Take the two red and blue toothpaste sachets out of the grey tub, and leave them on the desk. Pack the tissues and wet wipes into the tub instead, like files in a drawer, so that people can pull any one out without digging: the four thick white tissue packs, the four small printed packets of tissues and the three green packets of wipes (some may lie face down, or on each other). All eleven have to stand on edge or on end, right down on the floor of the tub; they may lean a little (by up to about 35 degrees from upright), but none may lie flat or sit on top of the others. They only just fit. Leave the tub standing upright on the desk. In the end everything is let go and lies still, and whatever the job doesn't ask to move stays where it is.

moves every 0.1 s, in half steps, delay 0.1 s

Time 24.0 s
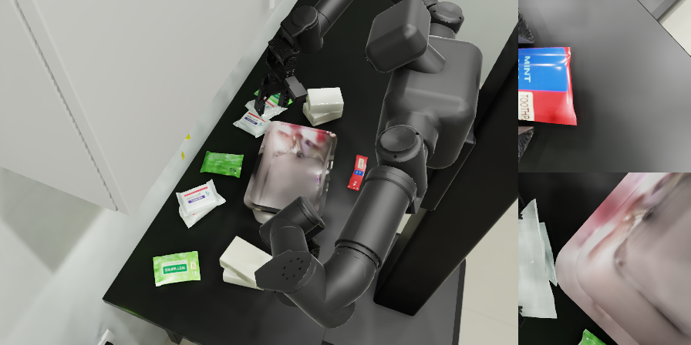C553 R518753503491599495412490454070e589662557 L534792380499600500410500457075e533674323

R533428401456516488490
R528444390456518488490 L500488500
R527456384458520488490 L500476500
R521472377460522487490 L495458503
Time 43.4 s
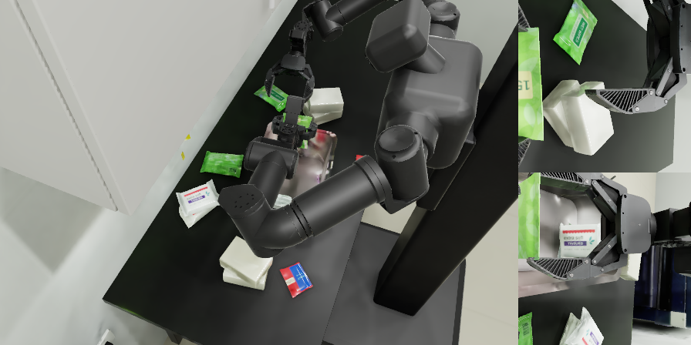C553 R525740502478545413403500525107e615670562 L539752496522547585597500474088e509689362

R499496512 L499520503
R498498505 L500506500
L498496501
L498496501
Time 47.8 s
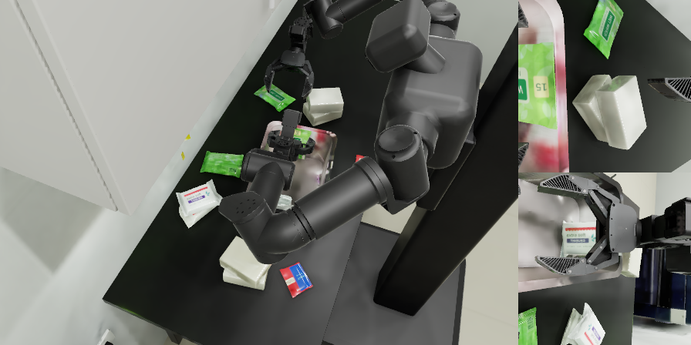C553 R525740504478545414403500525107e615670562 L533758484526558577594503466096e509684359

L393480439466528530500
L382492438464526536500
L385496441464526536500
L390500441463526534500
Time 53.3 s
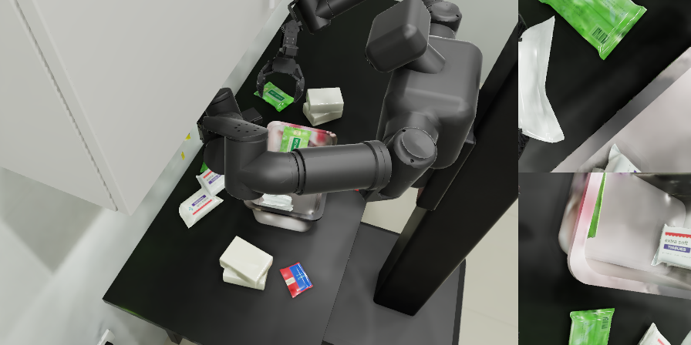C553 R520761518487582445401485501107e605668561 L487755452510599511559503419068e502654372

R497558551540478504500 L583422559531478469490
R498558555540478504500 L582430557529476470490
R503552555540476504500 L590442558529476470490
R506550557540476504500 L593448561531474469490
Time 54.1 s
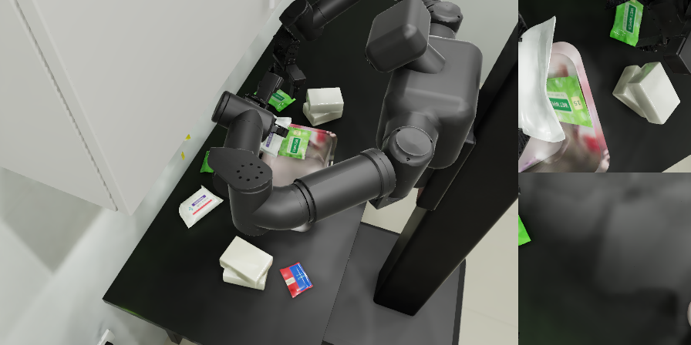C553 R523781543491599494410489458107e599667560 L524735478532572562587502452068e505665359

R527530558532466506500 L581558554526468480490
R531528556530466507500 L565590546523470484490
R530526547526468507500 L544608525515478490490
R528526538521470507500 L527608509508486494490
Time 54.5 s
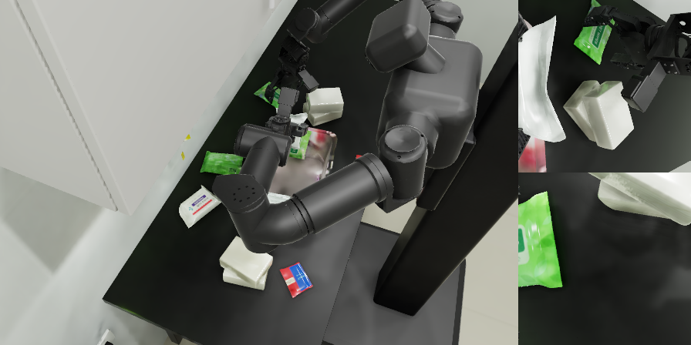C553 R528787555484598514424497435107e601667561 L536749489523556579596501471068e507680359

R515522521513480504500 L508578503503492496490
R509520509508488503500 L506552499
R503514501503494501500 L501520502
R507510496 L500508500
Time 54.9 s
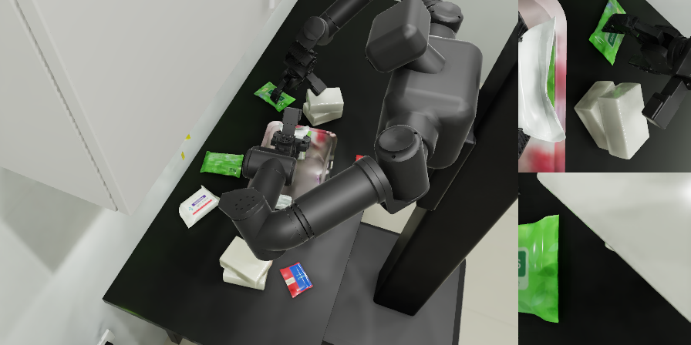C553 R529790558480596519431500428107e603667561 L537761489521555581597499475068e509689361

R503504496
R503502496
R503502496
R503502496
R503502496
hold
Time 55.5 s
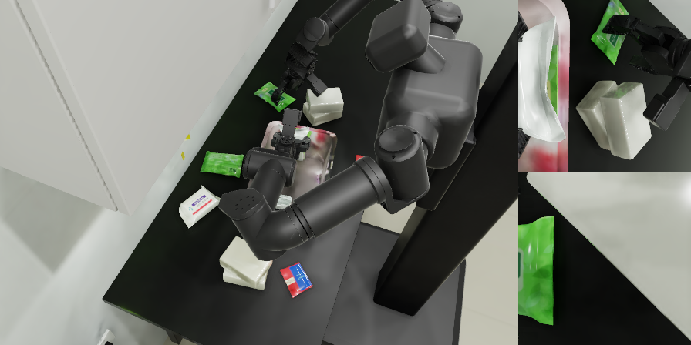C553 R530790558480596519431500428107e603668561 L537761489521555581597500475068e509689361

hold
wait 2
R501506497 L502504504
R503512496 L503512505501498502490
R503516496 L502516504
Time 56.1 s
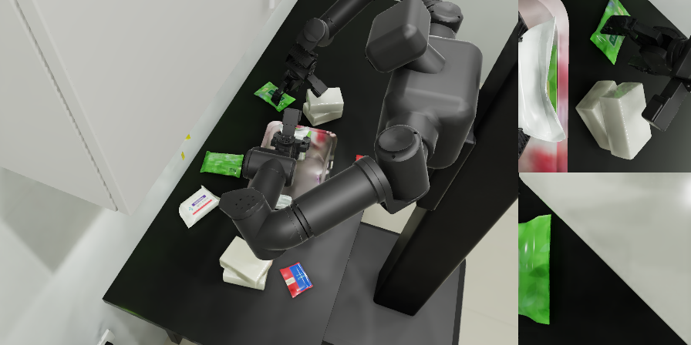C553 R530791557480596518431500427107e602668561 L536762490520555581597501475068e509690362

R502516499 L504520500
R498514501501502502500 L501518502
R499514503 L503520501
R499516503500502500494 L503520501
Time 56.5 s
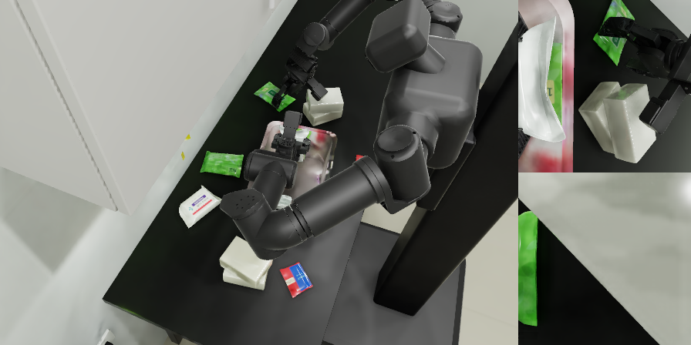C553 R530794557480596519431499428107e601670560 L537765490520555581597501476068e510691363

R497516504502500499494 L503520501
R497510504502500499495 L502518499
R499504503 L502518499
L502520499
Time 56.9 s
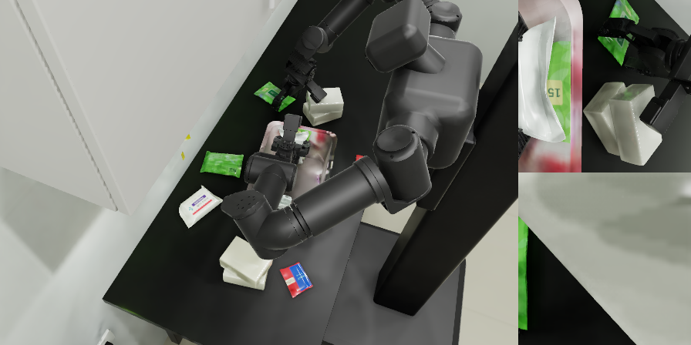C553 R530796557481596519431500428102e600671560 L537768490520555581597501476069e510693364

L502518499
L502512499
L502506499
hold
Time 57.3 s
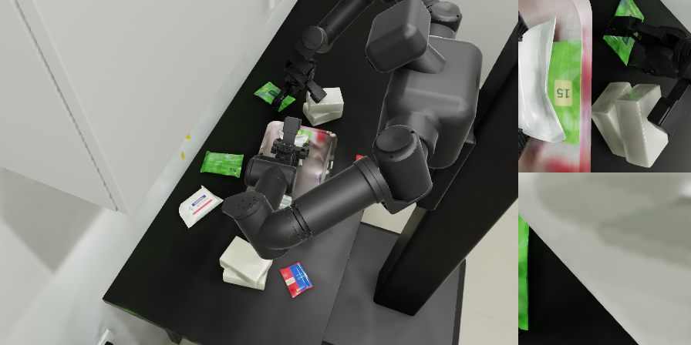C553 R530796557481596519430500428102e600671560 L537771490520555581597501476069e511694364

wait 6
R500496500500500500490
R500494500500500500490
R500492500500500500486
R503494501500500500489
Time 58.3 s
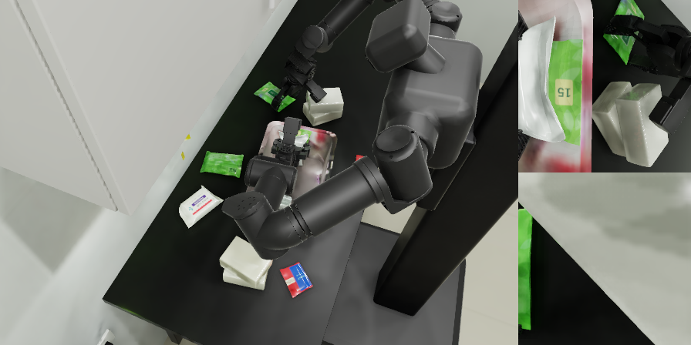C553 R529795557480596519430500428095e600670560 L537771490520555581597500476070e511694364

R504494500500500500486
R504496500500500500488
R502494499500500500481
R500492500500500500481
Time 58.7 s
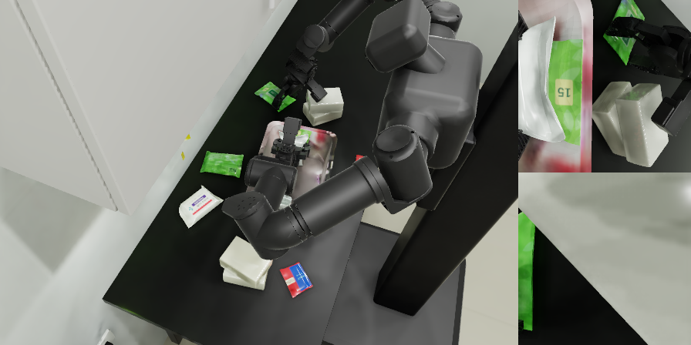C553 R530795557480596519430500428093e601670561 L537771490520555581597500476070e511694364

R497476499500500500474
R495460498500500500474
R491450500499500503474
R488446499
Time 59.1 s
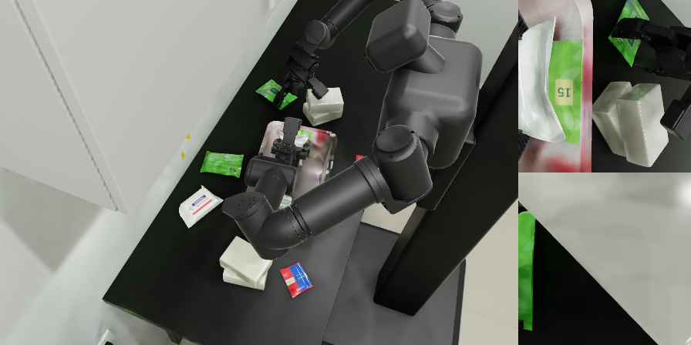C553 R531790557481596519430501428093e603668561 L537771490520555581597500476070e511694364

R491464500
R490482498
R495494498
R495494498
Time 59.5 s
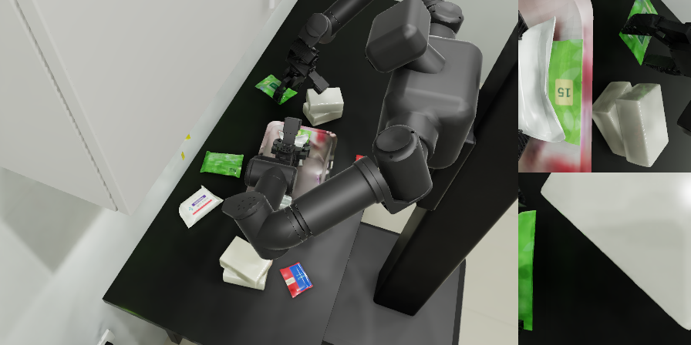C553 R531786557480596519430500429093e606666562 L537771490520555581597500476070e511694364

R495494498
R495496498
hold
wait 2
L500500500500500500514
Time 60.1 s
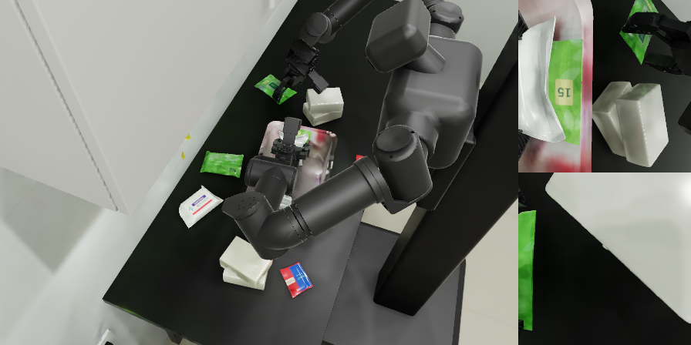C553 R530785557480596519430500429093e606666562 L537771490520555581597500476070e511694364

L500500500500500500512
L500500500500500500510
hold
hold
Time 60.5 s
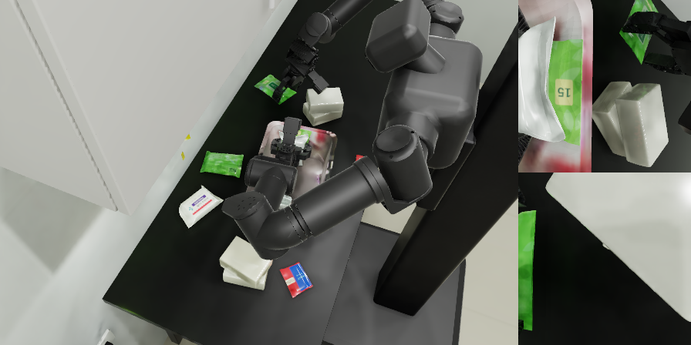C553 R530785557480596519430500428093e606666562 L537771490520555581597500476081e511694364

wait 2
R502486499497502499490
R501474497495504498490
R504444487488512499490 L498490492
R509420473481518498490 L496482484
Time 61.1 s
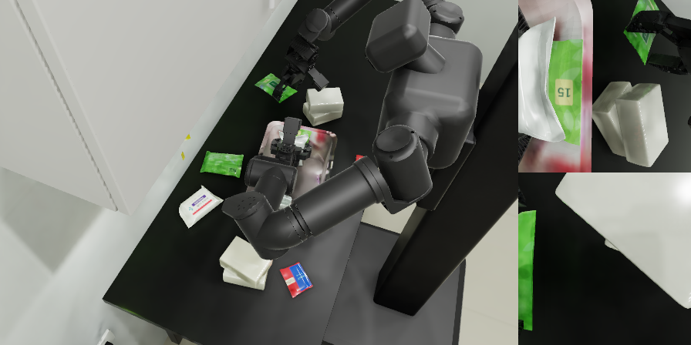C553 R531780555483597516427498432093e609664562 L537770490520555581597500475081e511693362

R510400453476524501490 L490466467
R510392439471526501490 L487454455
R511396423467528501490 L471446443497510508500
R510402417468528503490 L461444437494518514500
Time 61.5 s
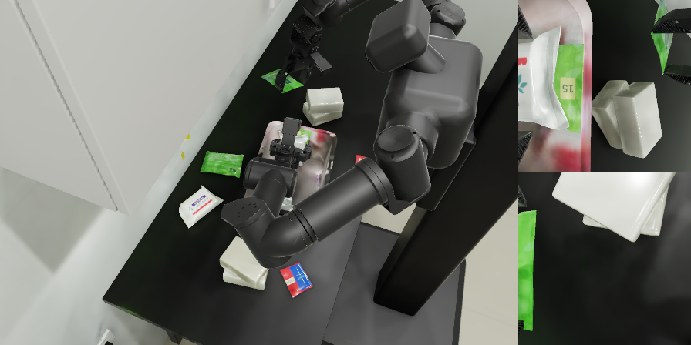C553 R534760543486599498415487448093e620661563 L536763481523556580596501472081e511687355

R509412406467528501490 L438448435488526521500
R508418400467528501490 L427456434486532525500
R505428394467526501490 L411468439481530530500
R507436389466526499490 L406480442477530530500
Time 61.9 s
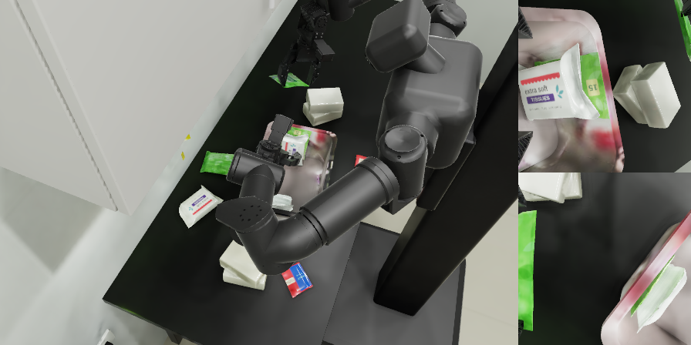C553 R536744522484596477407477472093e627660563 L524755467530568567587511451081e511674348

R502446385463526498490 L405490449475528530505
R499452382463524498490 L402498453473526531505
R497462378462522496490 L409506456469524531508
R494470377462520496490 L407510462465520533506
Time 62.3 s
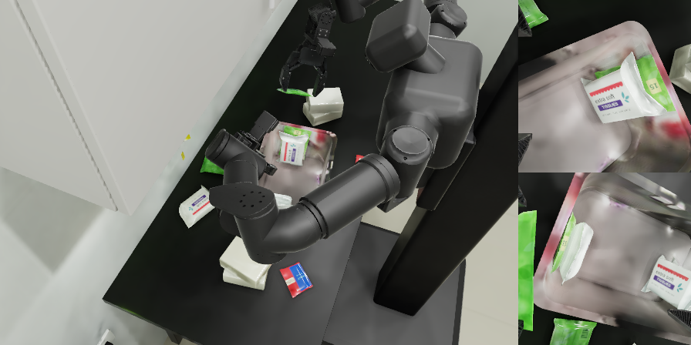C553 R536734498479587455403475497093e627660562 L506756456525585546572515432086e508666352

R494484376463518494490 L409516465462518532507
R493494374462516492490 L410520467462514532505
R489508371462512490490 L411528471461508533507
R485518373461510488490 L415532473459506534505
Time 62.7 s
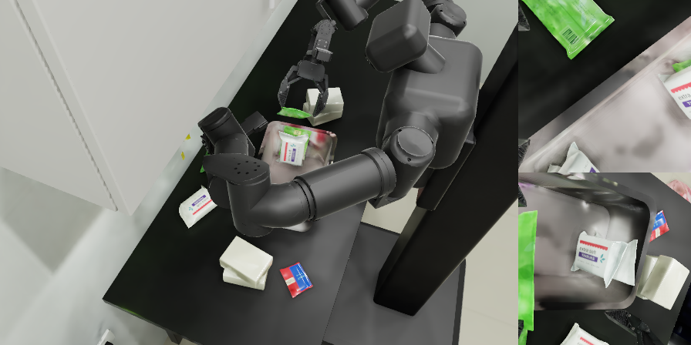C553 R533731472475572436403480516093e615659562 L488761449507598518561510422093e504660364

R482532375460508487490 L419538478459500534507
R479544378460506487490 L422544479459496534505
R479562387464504487490e390556468 L431554483461490533500
R478572394469502487490e396570458 L437562487461486533500
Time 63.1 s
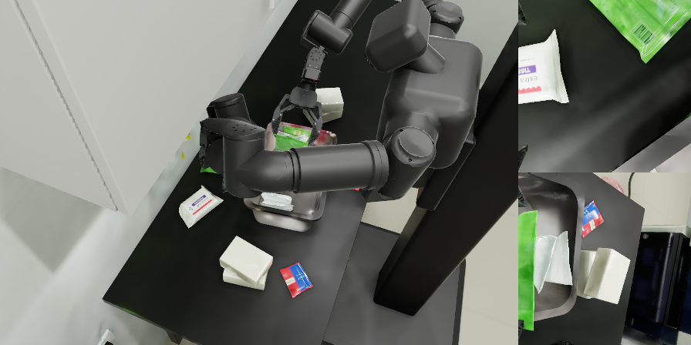C553 R527737448475553419403493525093e597666559 L471769444483598489562502422100e501660384

R486580422481500489490 L455566491468484530500
R489578443490500494490 L469566496473484527500
R493560468 L484552495482488518500
R498544483 L495538498489494510500e515552530
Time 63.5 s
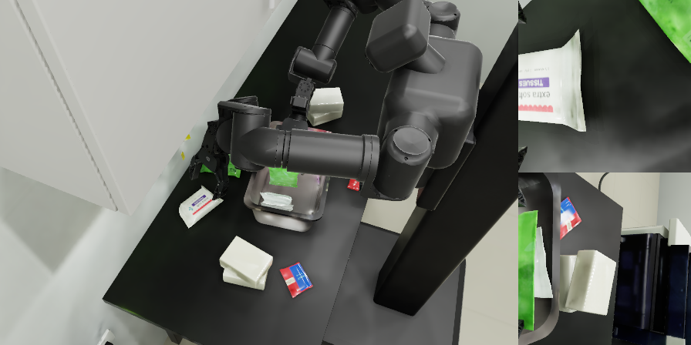C553 R524750435478547415403499524093e584676553 L464781443468589468570499428100e503670402

R498524496 L495516498496496504500e506530504
R502512499 L504510500
hold
hold
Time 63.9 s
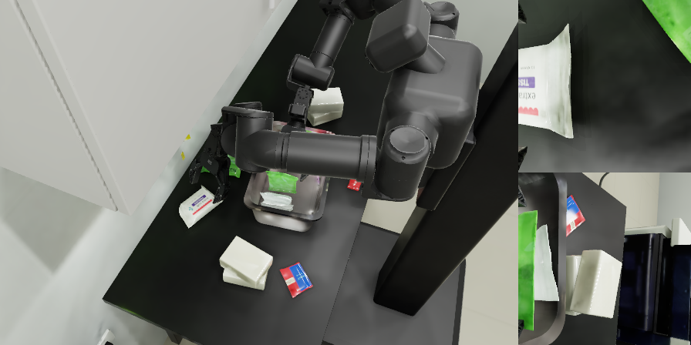C553 R524753435478547415403499525093e582679551 L464783442467588466571499429100e505675405

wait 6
R499506498 L504504503
R498512496 L506510504
R500516496 L506514504
R500518496 L503516501
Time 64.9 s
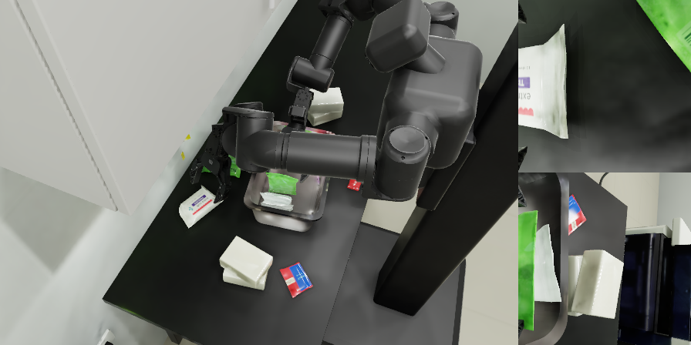C553 R523755434478547415403499525093e581681550 L465785443467588466571499430100e505676406

R500518496 L502516499e503526492
R499518498 L502516499e504528489
R500516500 L506520495502496499500
R500518500 L502518495
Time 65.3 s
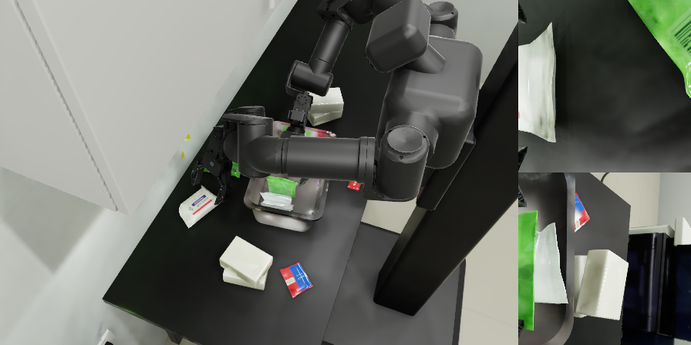C553 R523758434478547415403499525093e580683549 L465788444467588467571500430100e506680405

R502518499 L499516494
R502518499 L497516495
R502518499 L499510498
R502518499 L500504500
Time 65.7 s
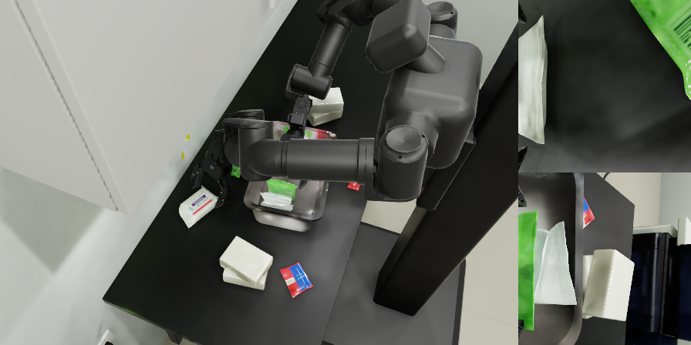C553 R523762434478547415403499525093e580685548 L465790443467588466572501430100e506683405

R502512499 Le500512491
Le500512491
L504506494
L502502495
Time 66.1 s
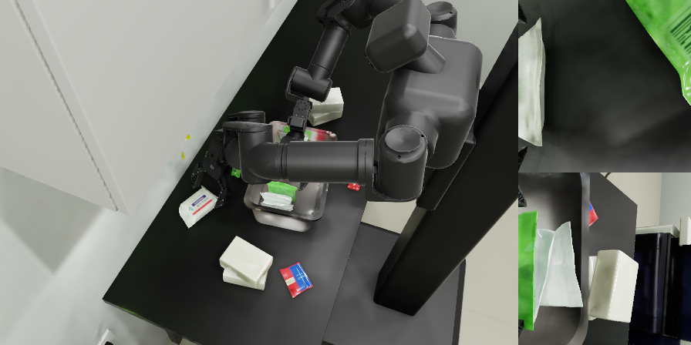C553 R523763434478547415403499525093e580686548 L465791443467588467572500430100e507684404

L497498499
hold
hold
hold
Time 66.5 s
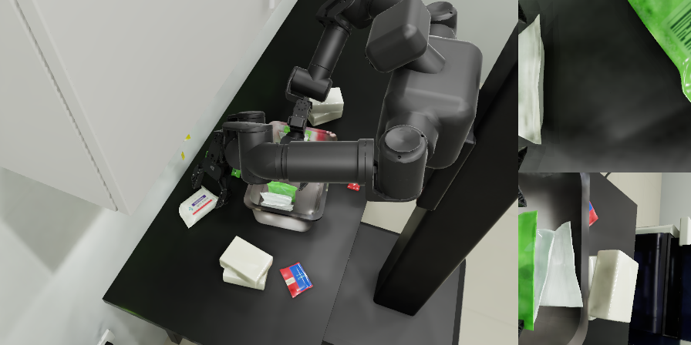C553 R523763434478547415403499525093e580686548 L465790443467588467572501430100e506684404

hold
hold
R500498500499500498514 L500502500499500498460
R500498500499500498508 L502502499499500498460
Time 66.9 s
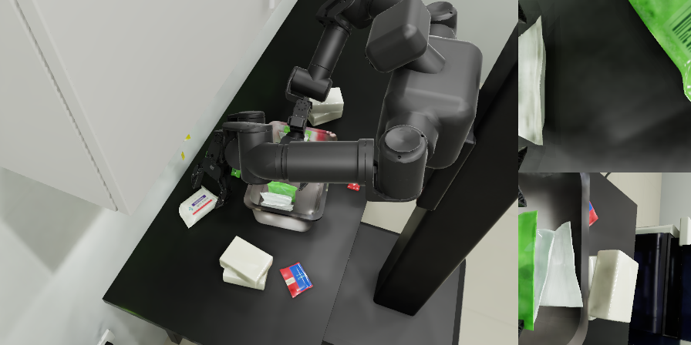C553 R524763434478547414403500525093e580686548 L464790443467588466572500430096e506684404

R498500501500500500506 L502502499500500500460
L503502501500500500469
L500502500500500500478
L500500500500500500478
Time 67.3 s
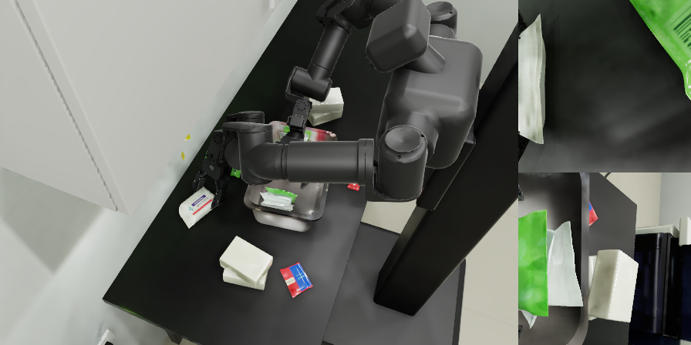C553 R523763434478547414403500525101e580686548 L464790443467588466572500430071e506684404

L503500501500500500478
L503488501
L500474500
L503446501509500491490
L504424500516500483490
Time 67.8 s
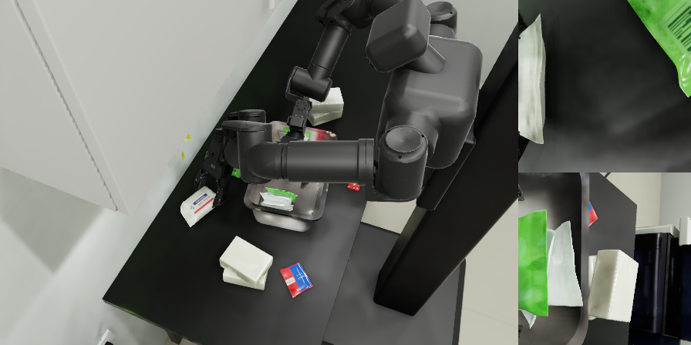C553 R523763434478547414403500525101e580686548 L467787443470590468571499430071e505679399

L520396508526502476490
L538382514534502470490
R502492508 L552380519537500466490
R504486513 L560384521538500465490
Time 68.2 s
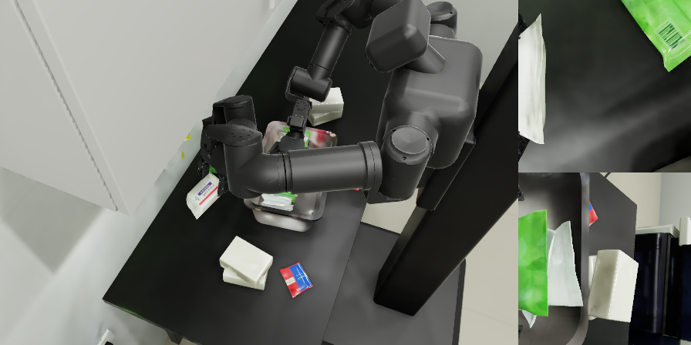C553 R524763434478547414403500525101e581685549 L475767444491599487571497429071e501668381

R505470533 L571392525538498465490
R511460548 L572398524538496465490
R505446572 L581406531538494465490
R503436581 L583416532538492465490
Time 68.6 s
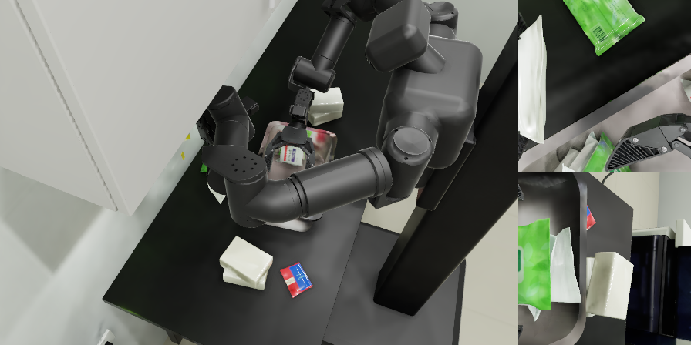C553 R526755442479547414403501524101e588679554 L492747449518597514572497430070e504665363

R497432591 L591430539538490465490
R497432591 L595438542538486465490
R496434594501502502505 L601456550538480468490
R496434594501502502505 L601472554536476469490
